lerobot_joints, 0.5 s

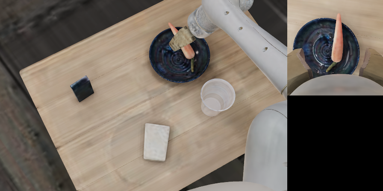R joints -25 52 34 54 -14 66 -14, 628 -366 103, 22 19 -96, 23 -96 -13, 105. Camera 178 14 1238, 28 -14 -95, -45 -89 0
{"j1.pos": -25.5, "j2.pos": 51.8, "j3.pos": 34.0, "j4.pos": 54.4, "j5.pos": -14.0, "j6.pos": 66.3, "j7.pos": -14.5, "grip.pos": 82}

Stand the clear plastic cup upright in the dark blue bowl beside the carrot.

{"j1.pos": -29.5, "j2.pos": 41.7, "j3.pos": 36.9, "j4.pos": 68.2, "j5.pos": -15.7, "j6.pos": 68.1, "j7.pos": -11.8, "grip.pos": 83}
